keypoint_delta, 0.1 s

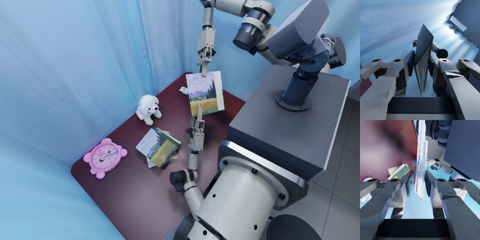R 103 459 564, -9 61 -79, 35 -72 -60, 21. L 86 561 430, 9 -61 79, 34 -73 -60, 22. Camera 821, 0 83 56, 100 0 0

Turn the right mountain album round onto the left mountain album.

R500500500493514511506487489 L500500500493516513508484487
